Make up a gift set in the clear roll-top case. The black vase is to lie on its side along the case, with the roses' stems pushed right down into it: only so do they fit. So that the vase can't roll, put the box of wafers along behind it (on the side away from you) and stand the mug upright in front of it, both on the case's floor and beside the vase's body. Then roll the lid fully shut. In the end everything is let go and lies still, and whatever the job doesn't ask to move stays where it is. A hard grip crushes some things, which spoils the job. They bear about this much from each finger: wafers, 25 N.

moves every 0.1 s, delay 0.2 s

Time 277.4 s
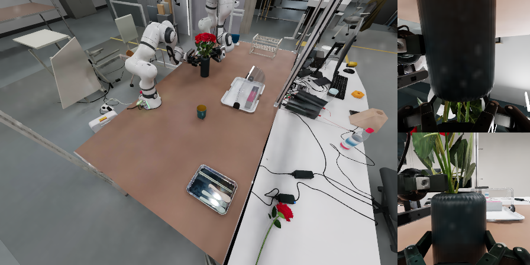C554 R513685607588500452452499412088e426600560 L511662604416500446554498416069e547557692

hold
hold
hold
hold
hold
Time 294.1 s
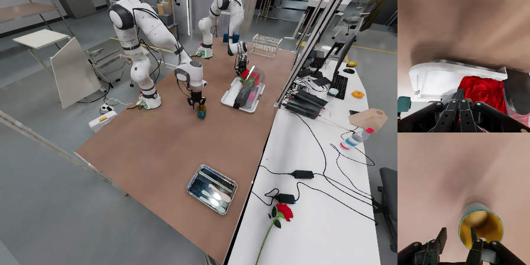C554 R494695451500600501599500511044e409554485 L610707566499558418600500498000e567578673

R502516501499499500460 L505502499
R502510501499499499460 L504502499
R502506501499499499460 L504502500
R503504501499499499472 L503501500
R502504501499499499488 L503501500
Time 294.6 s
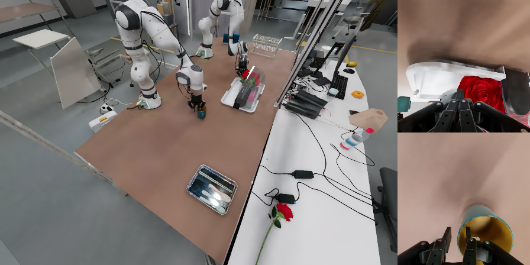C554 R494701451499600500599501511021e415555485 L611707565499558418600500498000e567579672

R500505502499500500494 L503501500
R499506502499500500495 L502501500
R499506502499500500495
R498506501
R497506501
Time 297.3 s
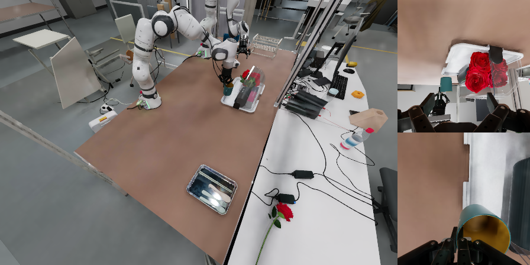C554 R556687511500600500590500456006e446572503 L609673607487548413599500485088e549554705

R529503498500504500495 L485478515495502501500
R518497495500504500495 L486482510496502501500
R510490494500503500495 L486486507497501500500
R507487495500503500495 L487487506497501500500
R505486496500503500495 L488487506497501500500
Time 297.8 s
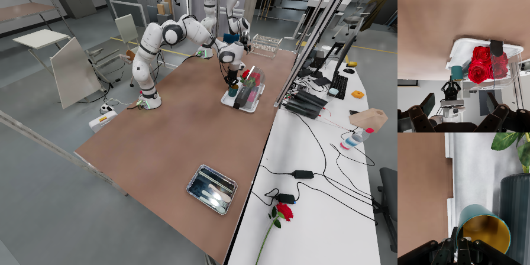C554 R567694515500600500589500455006e456582506 L608667612484545412598500482088e546552709

R504488496500503500495 L488487506497501500500
R503490496 L490487506
R502494497 L493490505
R500497498 L496493503
L499497501
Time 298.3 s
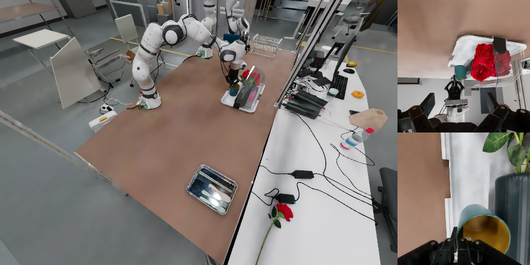C554 R569691514500600500588500453006e456583505 L606665613483543411598500481088e544551710

hold
L502502499
L503503498
L503503498
L502503498
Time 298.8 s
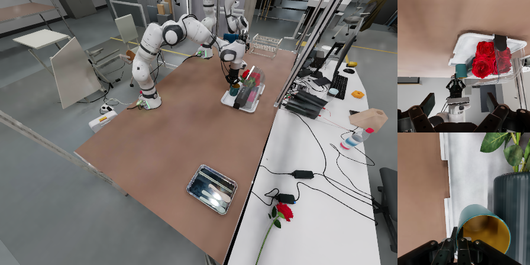C554 R569690514500600500588500452006e456583505 L604663614484543411598499482088e541551712

L502503498
L502503498
L502503498
L502503498
L502503498
L503502498
L503501498
L503500498
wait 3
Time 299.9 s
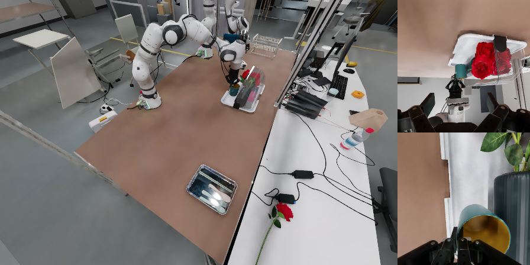C554 R569691514500600500588500452006e456583505 L605664613483543411598500482088e542551712

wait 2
R502506498
R505513496
R506521496
R507528496
R508529498
R509528499
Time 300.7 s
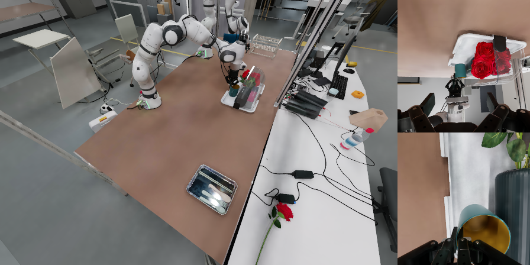C554 R568692513499600500588500452006e457583505 L605664613483543411598500482088e543551711

R509521500
R509514500
R509509500500499499525
R509506500500499499525
R509506500500499499525
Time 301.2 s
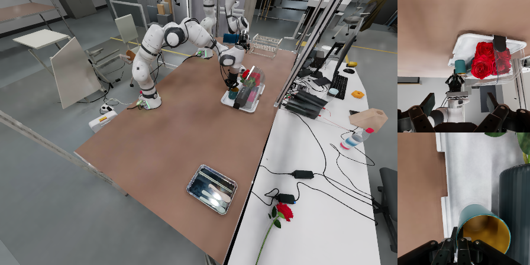C554 R568698512499600500587501452006e458585505 L605664613483543411598500482088e543551711

R509506500500499499514
R508506500
R506505500
R504503500
R502501501
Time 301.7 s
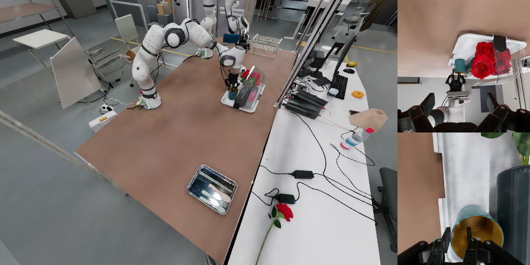C554 R570699512500600500588500452031e459586505 L605664613483543411598500481088e543551711

hold
R499498501
R498498500
R497499500
R497487500
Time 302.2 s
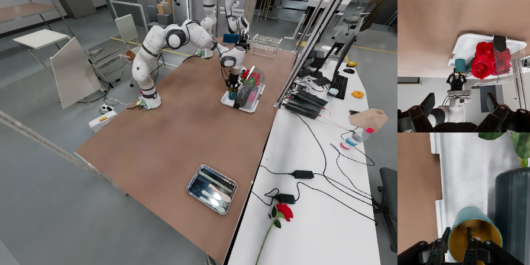C554 R571700512501600500588499452031e460587505 L605664613483543411598500481088e543551711

R497475500
R498454501
R498436501
R507419506503500498500
R515410510505499494500
R528412515507498492469
R536417518509497491469
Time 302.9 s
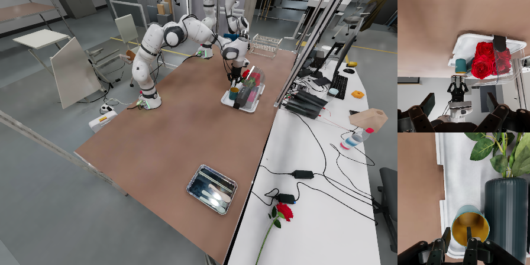C554 R575683514503600501588498453031e458584504 L605664613483543411598500481088e543551711

R548439517514496486470
R558459516519495480486
R558488508522496476500
R554509500523497474500
R545522494519499479500
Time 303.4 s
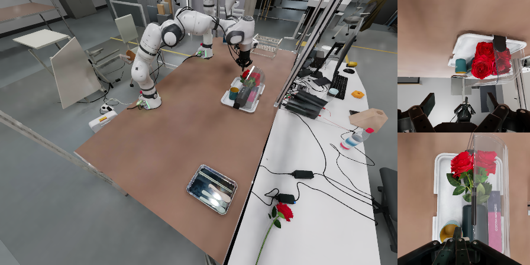C554 R591654519522596516589486457000e457582499 L605664613483543411598500481088e543551711

R536526491515500484500
R522525496510500491500
R513523503507500495500
R505518508504500497500
R501514511503500498500
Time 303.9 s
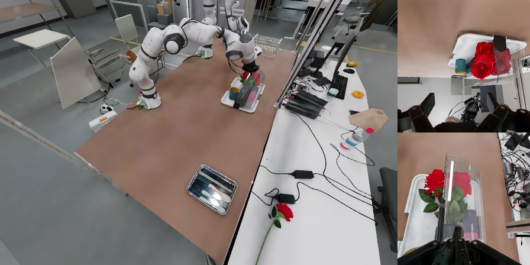C554 R607661514543583534586474455000e460587492 L605664613483543411598500481088e543551711

R498511511503501499500
R496510508
R496510506
R496510506
R496510506
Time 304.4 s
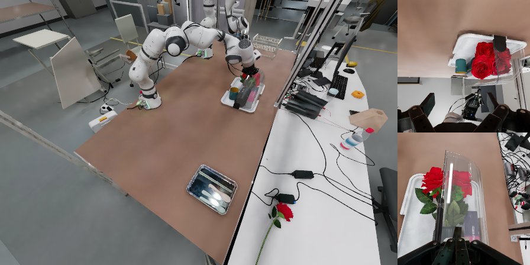C554 R608666515545582536585473455000e462589491 L605664613483543411598500481088e543551711

R496511506
R496508506
R497506505
R497504505
R497504505
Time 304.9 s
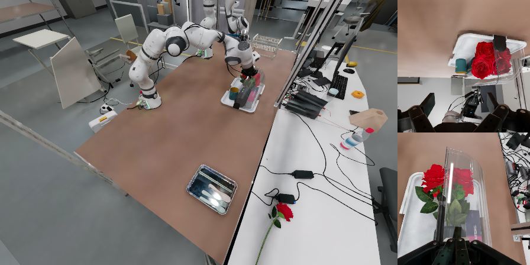C554 R607668516545582536585473455000e462589491 L605664613483543411598499481088e542551712

R497504505
R497504505
R497504504
R496504503
R496504503
R496504502
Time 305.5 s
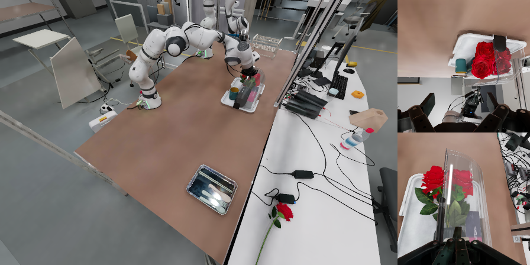C554 R608668516546581537585473454000e462589491 L605664613483543411598499481088e542551712

R496504502
R495504502
R493502503
R491500504
R488498505
R486496506
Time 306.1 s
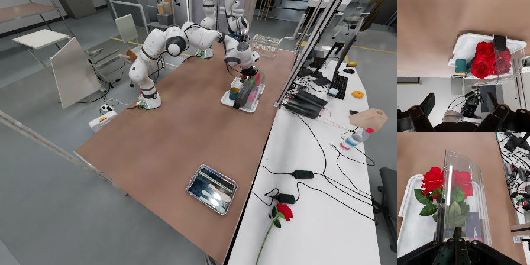C554 R608668517546581537584473453000e462589491 L605664613483543411598499481088e542551712

R483497507499499502500
R481497507498500502500
R480498507497500502500
R480499507497501502500
R478500508496501502500
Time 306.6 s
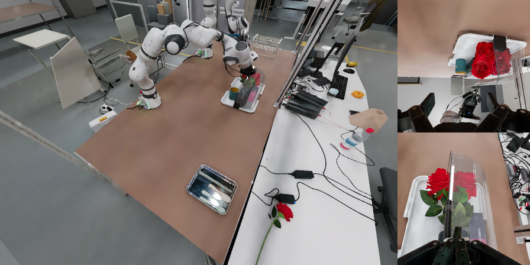C554 R605668519546581537585473454000e460586492 L605664613483543411598499481088e542551712

R475501510496501503500
R473502511496501504500
R471504511495501504500
R470505511495502504500
R470507511494503504500
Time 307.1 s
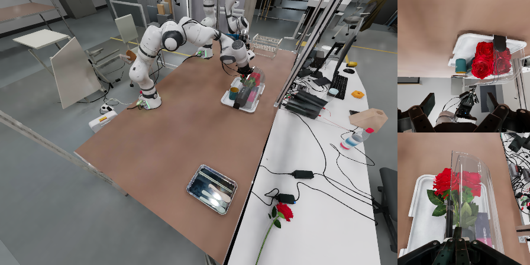C554 R600669522546581535584472454000e457582493 L605664613483543411598499481088e542551712

R469509511493503505500
R468510511493503505500
R468513511493503505500
R468515510493503504500
R469518509492504504500
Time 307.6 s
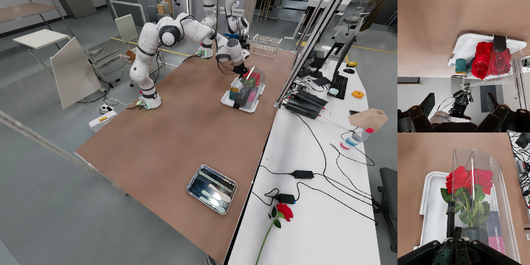C554 R592671526545584531585471455000e453577497 L605664613483543411598499481088e542551712

R469520508492504504500
R471522507492504504500
R473524505492504504500
R476524503492504503500
R480524501492504503500
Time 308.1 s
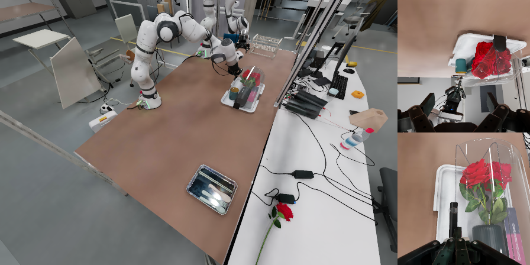C554 R582679532542587524585472456000e449574501 L605664613483543411598499481088e542551712

R483524500492504502500
R486523500492504502500
R490523500493504501500
R494524501493504501500
R499523500494504500500
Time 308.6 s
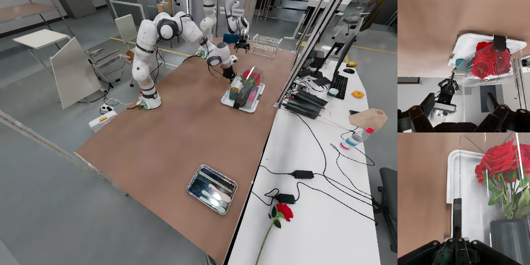C554 R573690535539591517585472456000e448574506 L605664613483543411598499481088e542551712

R503522500494504500500
R506520499494504499500
R508517499495503499500
R509515498495503499500
R510512498495503499500
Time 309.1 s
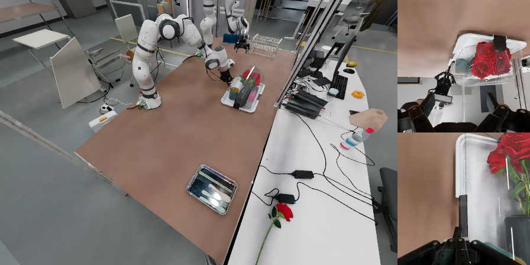C554 R568700536536593511585472456000e450576510 L605664613483543411598499481088e542551712

R512508498496503498500
R514505499496502498500
R514503499497502497500
R515502499497502497500
R516502499497503497500
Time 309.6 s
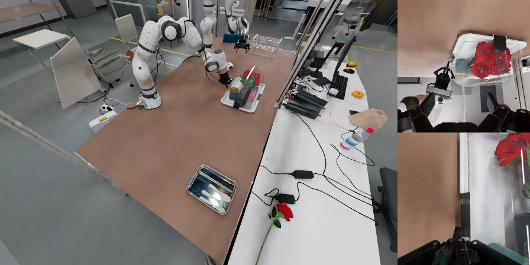C554 R566706536535593508585472456000e451579512 L605664613483543411598499481088e542551712

R515503499497503498500
R516502499497502498500
R517500499497502497500
R513490501497502497500
R508482503497502497500
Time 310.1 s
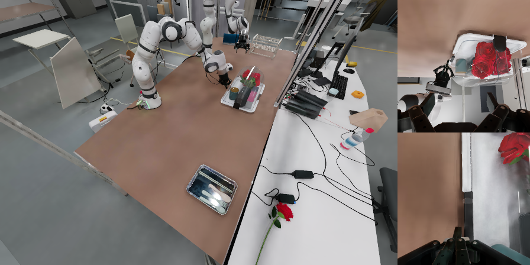C554 R566708536534594508585472456000e452580513 L605664613483543411598499481088e542551712

R498469504498502497500
R487456504498502497500
R471437500498502498500
R457423496498502498500
R450420493499502499540
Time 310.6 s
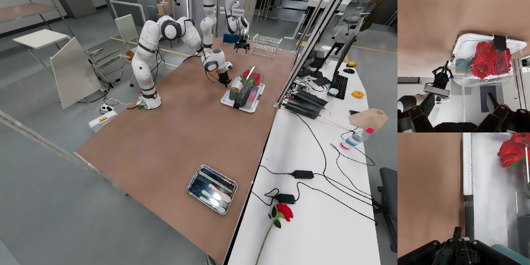C554 R565705538536593507585470456000e449577514 L605664613483543411598499481088e542551712

R448423492499502500540
R456437491500502500540
R466451491500503500540
R480469492499503500540
R492481494499503500540
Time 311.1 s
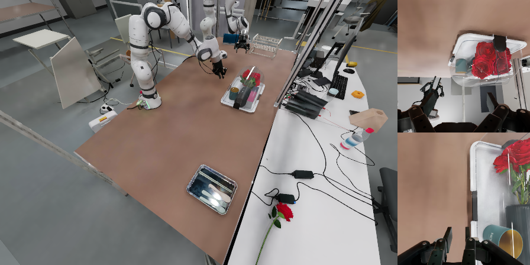C554 R550682538537593507585469457032e431562509 L605664613483543411598499481088e542551712

R499488496498503499537
R503490497498502499524
R505490498499502499512
R506489498
R506489499
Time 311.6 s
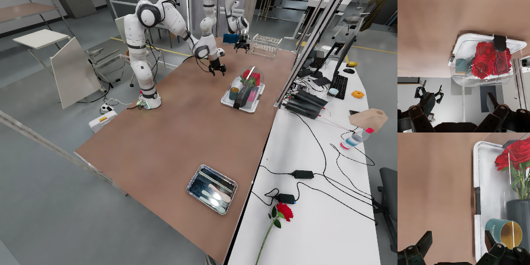C554 R545678536536593506585470456088e425559506 L605664613483543411598499481088e542551712

R504490500
R502493500
R501496500
hold
hold
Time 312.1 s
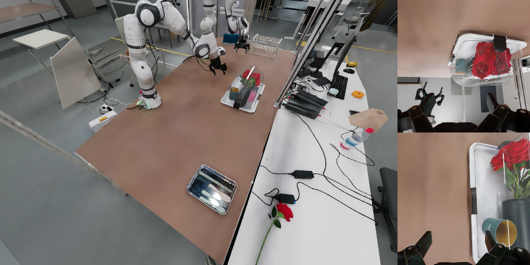C554 R546675536537593505584469455088e424559506 L605664613483543411598499481088e542551712

hold
hold
hold
hold
hold
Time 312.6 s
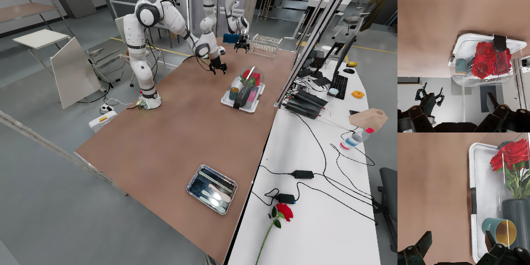C554 R546675536537593505584469455088e424559505 L605664613483543411598499481088e542551712

hold
hold
hold
hold
hold
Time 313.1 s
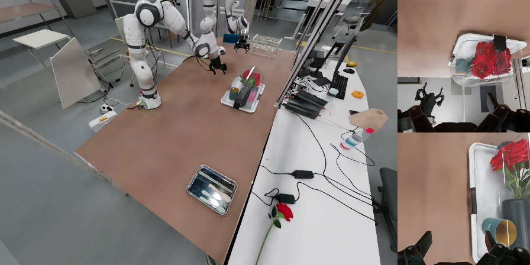C554 R546675536537593505584469455088e424559505 L605664613483543411598499481088e542551712

hold
hold
hold
hold
hold
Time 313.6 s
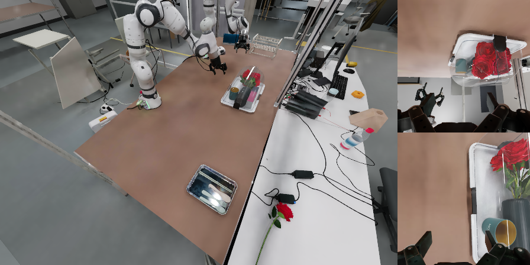C554 R546675536537593505584469455088e424559505 L605664613483543411598499481088e542551712

done
